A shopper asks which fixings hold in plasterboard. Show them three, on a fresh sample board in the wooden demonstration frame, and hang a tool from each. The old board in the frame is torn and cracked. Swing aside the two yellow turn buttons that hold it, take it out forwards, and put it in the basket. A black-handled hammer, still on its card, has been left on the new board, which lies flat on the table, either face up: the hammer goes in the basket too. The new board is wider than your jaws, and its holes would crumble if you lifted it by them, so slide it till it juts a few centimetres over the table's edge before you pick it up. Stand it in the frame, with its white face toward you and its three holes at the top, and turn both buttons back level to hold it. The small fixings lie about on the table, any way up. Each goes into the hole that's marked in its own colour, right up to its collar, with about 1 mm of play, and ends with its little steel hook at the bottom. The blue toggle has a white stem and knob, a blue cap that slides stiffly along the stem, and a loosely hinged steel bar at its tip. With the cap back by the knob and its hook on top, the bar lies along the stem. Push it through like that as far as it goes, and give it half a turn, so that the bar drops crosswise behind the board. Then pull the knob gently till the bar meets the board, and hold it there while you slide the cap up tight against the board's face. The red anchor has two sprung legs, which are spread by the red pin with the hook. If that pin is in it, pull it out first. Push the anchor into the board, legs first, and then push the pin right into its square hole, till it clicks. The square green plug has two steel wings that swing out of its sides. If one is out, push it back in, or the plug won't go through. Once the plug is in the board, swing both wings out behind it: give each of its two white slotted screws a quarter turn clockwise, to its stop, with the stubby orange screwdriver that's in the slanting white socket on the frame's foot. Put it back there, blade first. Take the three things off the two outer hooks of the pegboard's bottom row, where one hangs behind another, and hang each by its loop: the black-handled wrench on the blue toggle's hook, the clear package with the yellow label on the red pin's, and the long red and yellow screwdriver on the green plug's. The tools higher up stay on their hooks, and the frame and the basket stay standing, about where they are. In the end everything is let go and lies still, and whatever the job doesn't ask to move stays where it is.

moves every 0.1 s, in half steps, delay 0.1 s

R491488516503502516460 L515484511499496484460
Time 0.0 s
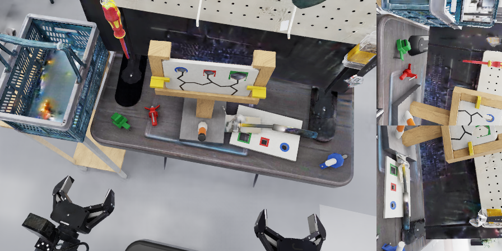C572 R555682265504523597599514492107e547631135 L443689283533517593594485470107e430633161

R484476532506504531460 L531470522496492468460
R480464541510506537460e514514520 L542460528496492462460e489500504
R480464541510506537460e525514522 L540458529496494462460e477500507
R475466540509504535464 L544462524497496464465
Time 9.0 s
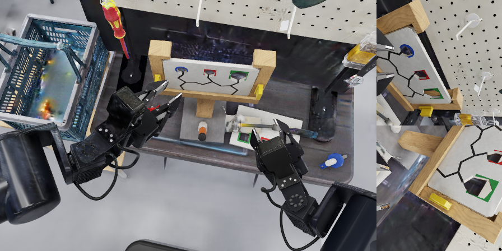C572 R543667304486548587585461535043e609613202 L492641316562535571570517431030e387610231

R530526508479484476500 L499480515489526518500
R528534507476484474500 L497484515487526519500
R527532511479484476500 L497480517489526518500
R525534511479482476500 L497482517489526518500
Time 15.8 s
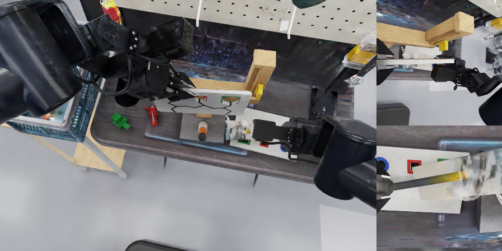C572 R564700311495593537517464592019e597599230 L500636312565576500494505400008e401593259

R484498471515494522490 L425518470506482499493
R482496473517494523490 L425516470508482498493
R487496474517496521490 L425518470506482499493
R485496475515496522490 L423518471506482499493e440470426
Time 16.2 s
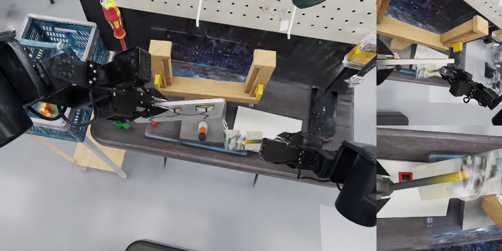C572 R561700304477585548520456588019e606601219 L486638305567573514507513401008e385590244

R478494474513496524490 L420518469508480500493
R482496473513498522490 L424520468506482501493
R478494474511502522490e514518458 L422520467504482501493
R472490473507504525490e512518461 L420520469506480501493
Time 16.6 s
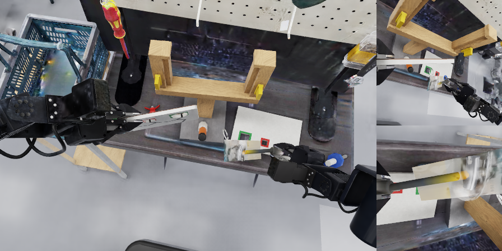C572 R557699298464575555526452584019e611603211 L473638299567569527519520404008e375580230

R470488473508506527490 L420522467506482501493
R469486476503510524490 L420522465504482501493
R462488473495512524490 L416522466505482503493
R458488474495512524490 L420520467507482503493
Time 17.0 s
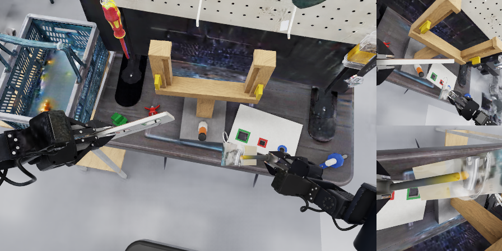C572 R553697294456567560537453580019e613606205 L462640293565565538529525408008e370565220

R463484481494514522490 L420520469506480501493
R465480487489516518490 L420520467506480501493
R465478489491516516490 L422518467504482501493
R466476493491516516490 L422518467504482501493
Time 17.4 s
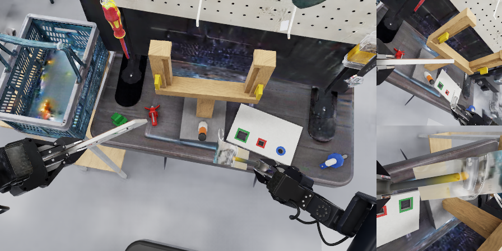C572 R545696288452565560552466578019e613607202 L449641287562561550540531414008e370552212

R468480492487516515490 L418516470508480500493
R467478497487516515490 L418518470506482501493e510468490
R465476499487516515490 L418518470506482501493e509474494
R463476497486516513490 L418520466506480501493
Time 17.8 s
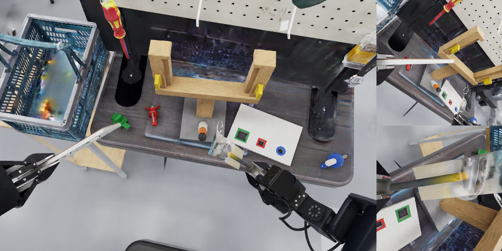C572 R538693285453566559566482573019e613608202 L435642280557554562551535422008e372545207

R465476499488514513490 L420518467504480501493
R456474497485518515490 L447514482501488504493
R454474495479524518490 L473510495499496504493
R446468495480522520490 L486504501
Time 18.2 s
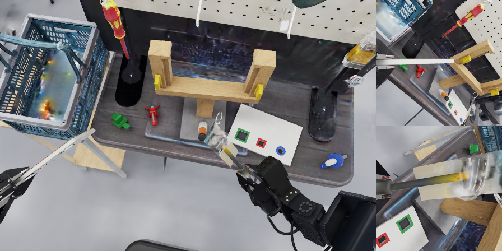C572 R533691284455569557575495566019e612609202 L425645275552552568558537428008e372544206

R450470494479522518490 L486504501
R450470494479524518490e480526500 L488504500
R452470493480524520490e479528496 L488504500
R449470492478524521490 L488504502
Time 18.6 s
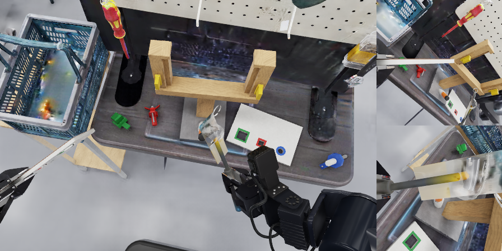C572 R522686280455573552586518548019e608613204 L425645275552551568558537428008e372544206

R452472493477524519490 L488504502
R469478500490514512490 L488504502
R474480501492512512490 L488504502
R473480497486516513490 L488504502
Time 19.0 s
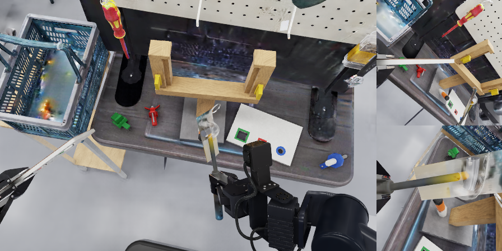C572 R515682278454575548589533532019e604617204 L425645275552552568558537428008e372544206

R467480499488514513490 L490502502
R480486502493508507490 L492500502
R484486501495508507490 L494500501
R484486503493510507490
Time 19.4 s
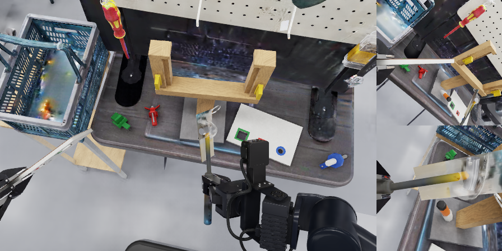C572 R511680277454576546589541521019e602619204 L424645275551552568558538428008e372543206

R480486500493508507490
R484486503495506505490
R486486501495506507490
R484486501495508507490
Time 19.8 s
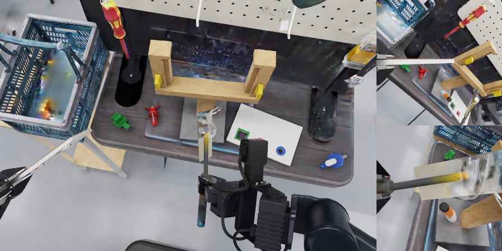C572 R508679276453577544588545514019e601621204 L423645275551552568558538428008e372543206

R486488501495506505490
R489490504
R495492507
R497492507
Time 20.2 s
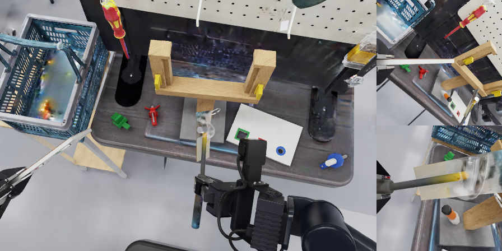C572 R506678275453577543587548510019e600621204 L423645275551552569558538428008e372543206

R497492507
R497492507
R497492507
R497492507
R499494504
hold
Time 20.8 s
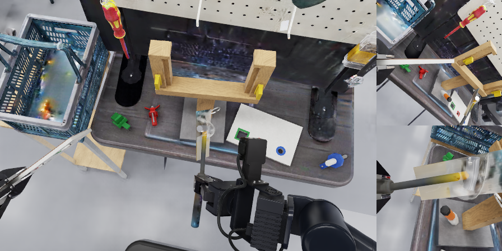C572 R506678276453577543587548510019e599622204 L423645275551552569558538428008e372543206

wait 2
L487504527503492514493
L472510555504484528493
L490500541504492518493
L492496542506492517493
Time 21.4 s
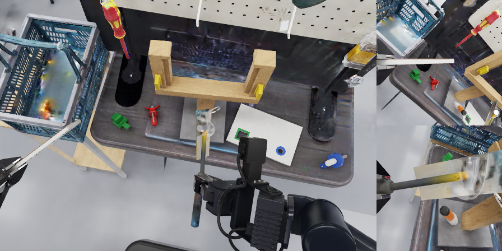C572 R506678276452577543587548510019e599621204 L419647281539557572558545433008e372543206

L477506558504486528493
L494500542504492518493
L495498544506492517493
L479508557504486528493
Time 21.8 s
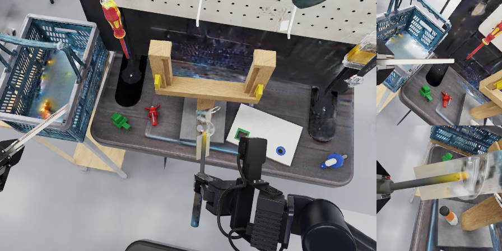C572 R506677276452577543587548510019e599621204 L414648290523561576555556438008e372545208

L495500544504492518493
L499498545505492515493
L479506557504486528493
L495500546506492517493
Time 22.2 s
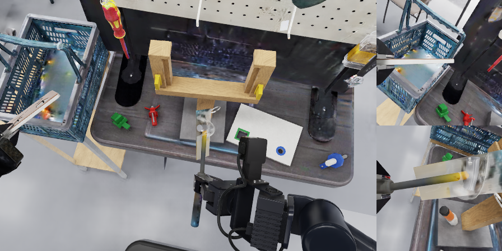C572 R506677276452577543587548510019e599621204 L409650298507562578551565444008e371550212

L495498548505492515493
L475508558504486528493
L493500548506492517493
L500502549505490513493
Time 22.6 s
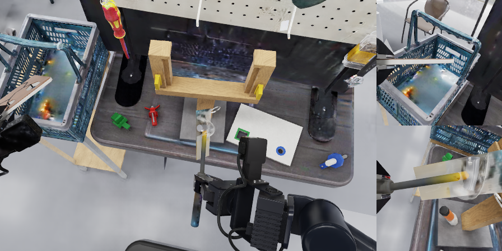C572 R506677276452577543587548510019e599621204 L404651309487560579542576450008e370564219

L480506561503484524493
L498504551503490516493
L521508551501490496493
L524518560497484486493
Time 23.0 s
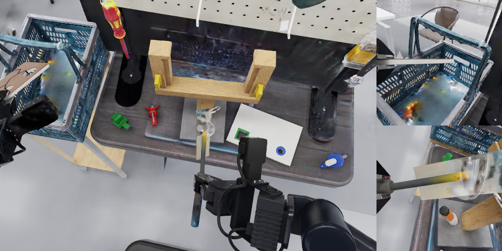C572 R506677276452577543587548510019e599621204 L401653319473557578537581454008e373579226

L522512551500488488493
L534512546498490480493
L539520551494486473493e533556530
L531510541498490480493e527544521
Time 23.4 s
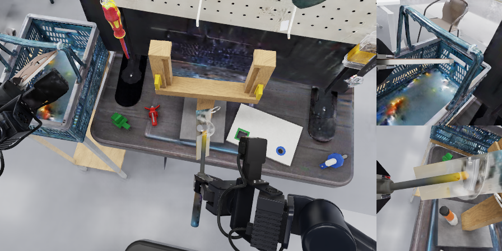C572 R506677276452577543587548510019e599621204 L406657329473563573551574456008e378590233

L534516536495490476493
L537526543492486471493
L530510537498490480493
L521518522500490478493
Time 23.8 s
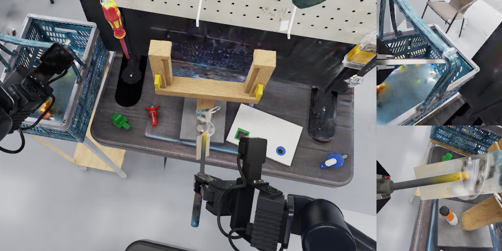C572 R506677276452577543587548510019e599621204 L413661336478570568566562458008e384598238

L516536519498484470493
L507552507498480468493
L504556497497478466493
L496554491496480470493
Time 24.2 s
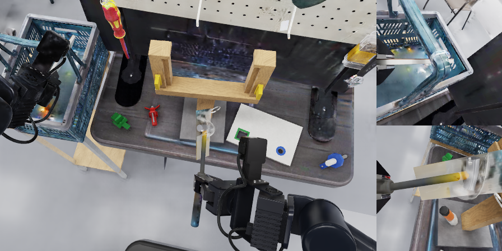C572 R506677276452577543587548510019e599621204 L416668340486574566583545467008e386602238

L496546493497484476493
L499538494498488480493
L501524496498494490493
L501518496498494492493
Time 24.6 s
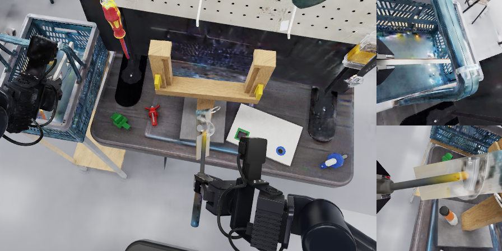C572 R506677276452577543587548510019e599621204 L415676339492576564592531475008e386606235

L504518497500492488493
L502520498498494490493
L501518496498496492493
L504514499500494490493
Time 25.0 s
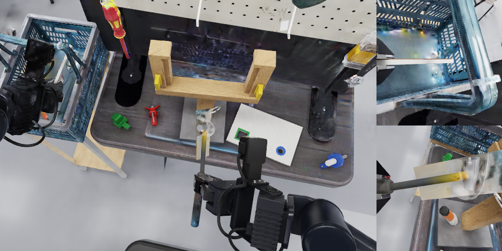C572 R506677276452577543587548510019e599621204 L415680338494577563595524480008e387608234

L502516498498494490493e509518492
L504516497498496492493
L504512497499498494493
L504506497
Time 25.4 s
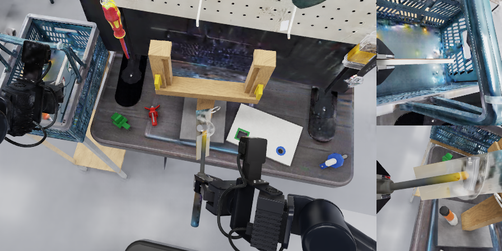C572 R506677276452577543587548510019e599621204 L415682338496578563597519483008e388610233

hold
hold
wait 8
L500500500500500500519
L500500500500500500519
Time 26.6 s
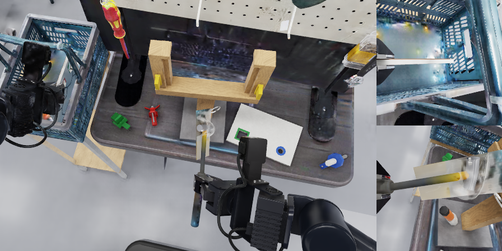C572 R506677276452577543587548510019e599621204 L415683338497578562597518483010e388610233

L500500500500500500515
hold
hold
hold
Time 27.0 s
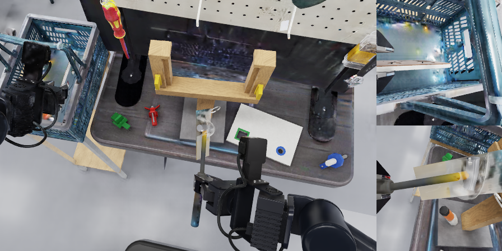C572 R506677276452577543587548510019e599621204 L415683338497578562597518483026e388610232

hold
L500464471
L502426440
L498420429506508509500
L503434424509516514500
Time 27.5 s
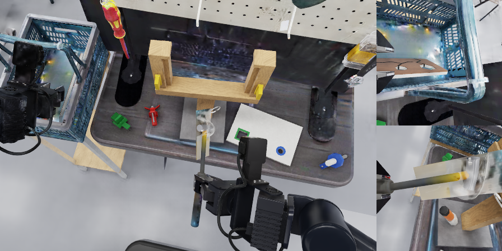C572 R506677276452577543587548510019e599621204 L417675333498578563597516484026e383606229

L511464433512522518500
L512486449515528523500
L517504454513528522516
L516508460515528522516
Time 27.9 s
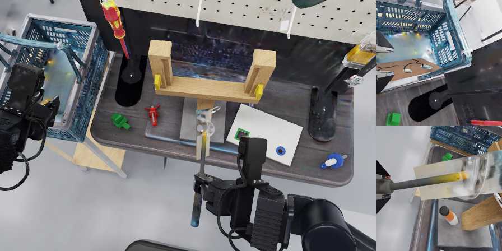C572 R506677276452577543587548510019e599621204 L420663321499568573590532471029e373591221

L517510464515528522510
L517514462513528522500
L518512466515528522500
L518512466515528522500
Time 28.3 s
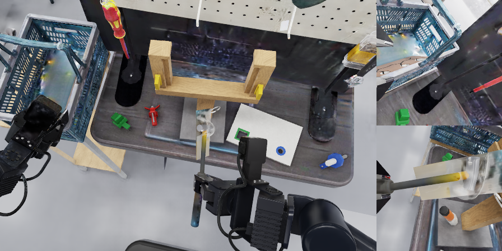C572 R506677276452577543587548510019e599621204 L424663316505560580578548460041e372584221

L518510466514528520500
L516510468514528520500
L516510468515528522500
L518510470517526521500
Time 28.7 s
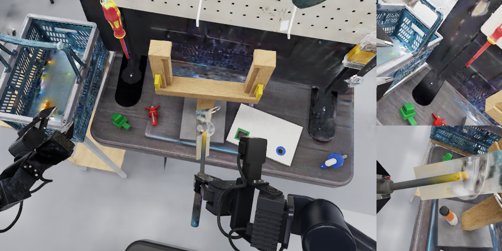C572 R506677276452577543587548510019e599621204 L428664310516549586558566452041e371580221

L518508470516526519500
L516510468516526519500
L516508470517528521500
L516510470514526520500
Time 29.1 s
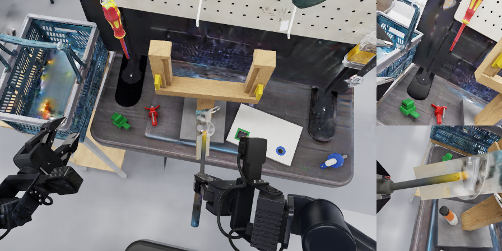C572 R506677276452577543587548510019e599621204 L433664304527539588537580453041e371580220

L515510473514526520500
L513508473517526521500
L515508473517526521500
L516510470517526521500
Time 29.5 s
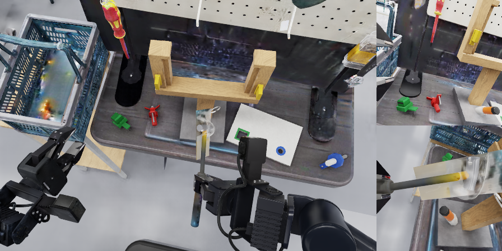C572 R506677276452577543587548510019e599621204 L438664299540533586515590459041e371581219

L517510472517526521500
L519510472515524522500
L521510471517524521500
L527510470516526519500
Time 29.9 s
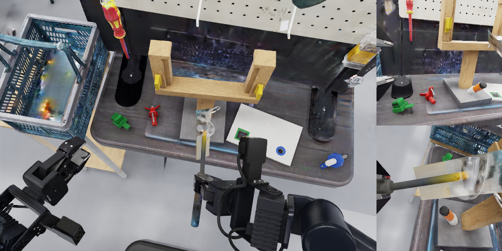C572 R506677276452577543587548510019e599621204 L443665293552529580493595471041e371582218

L529512470515524522500
L531510471517522523500
L540508467517524523500
L547510468517524523500
